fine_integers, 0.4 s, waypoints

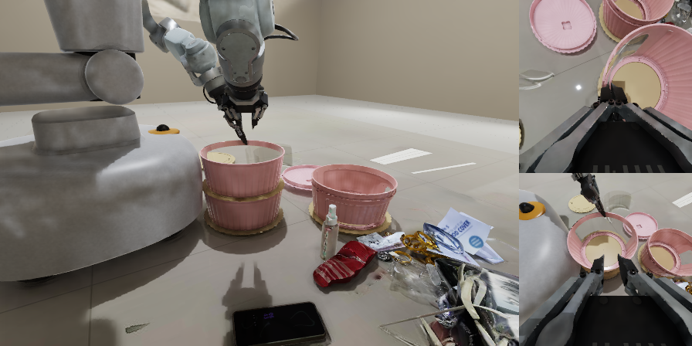R 219 -312 312, 42 61 -67, 83 -56 1, 23. L 336 -110 211, 30 -34 -89, -54 -83 13, 2. Camera -122 -864 445, 52 77 -36, 83 -56 0
21888,-31237,31163,-22705,-12142,-10093,2272,33592,-11034,21108,27260,-7637,5770,249

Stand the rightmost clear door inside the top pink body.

21882,-31221,31176,-22717,-12130,-10079,2384,33653,-11043,20990,27254,-7629,5798,1749
